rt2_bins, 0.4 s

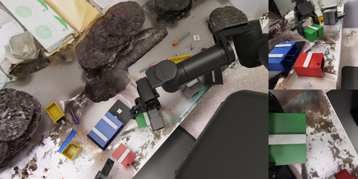R 269 -91 42, -11 6 -99, 44 90 1, 88. L 229 155 146, 27 -79 -56, 0 58 -82, 108. Camera 178 68 946, 22 -23 -95, -72 -69 0

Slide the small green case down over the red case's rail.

0 115 148 133 133 132 68 144 128 128 128 128 128 128 1
